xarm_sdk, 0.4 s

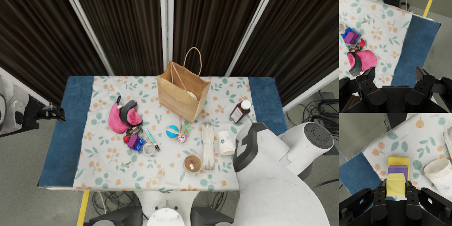R 311 -398 128, -2 -4 -100, 50 86 -4, 30. L 398 379 310, 0 0 -100, -27 96 0, 80. Camera 195 -40 882, 39 2 -92, 1 -100 -2
right.set_servo_cartesian([311.2, -398.2, 128.2, -177.6, 0.2, 149.9])
right.set_gripper_position(302)
left.set_servo_cartesian([398.0, 379.4, 309.6, -179.7, 0.2, -164.6])
left.set_gripper_position(800)

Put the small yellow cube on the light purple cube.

right.set_servo_cartesian([316.5, -396.4, 108.0, -179.5, 0.0, 148.8])
right.set_gripper_position(3)
left.set_servo_cartesian([398.1, 379.6, 309.6, -179.8, 0.3, -164.6])
